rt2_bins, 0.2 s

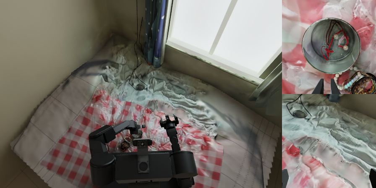R 444 -223 301, 93 2 -37, 13 -95 27, 99. L 409 56 122, 11 -11 -99, -99 -9 -10, 8. Camera -163 13 1569, 56 -2 -83, -4 -100 -1

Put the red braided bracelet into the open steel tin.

0 128 128 128 128 128 128 2 129 128 128 128 128 128 236
